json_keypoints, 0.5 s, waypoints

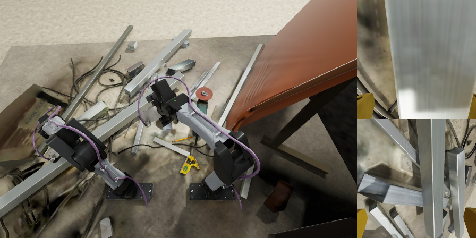R 309 67 208, 45 41 -79, 61 51 61, 91. L 168 434 67, -3 5 -100, 74 67 2, 79. Camera -165 -28 907, 52 0 -85, 1 -100 1
{"right": {"points": [255.5, 17.9, 303.1, 275.4, 39.1, 174.2, 343.3, 95.0, 241.4]}, "left": {"points": [170.6, 427.7, 186.9, 204.0, 467.2, 67.9, 131.2, 400.7, 66.3]}}

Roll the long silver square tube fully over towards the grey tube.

{"right": {"points": [255.6, 18.0, 303.2, 275.9, 39.5, 174.6, 343.3, 95.0, 241.5]}, "left": {"points": [149.9, 401.7, 280.0, 184.0, 438.7, 160.2, 110.3, 371.5, 159.9]}}
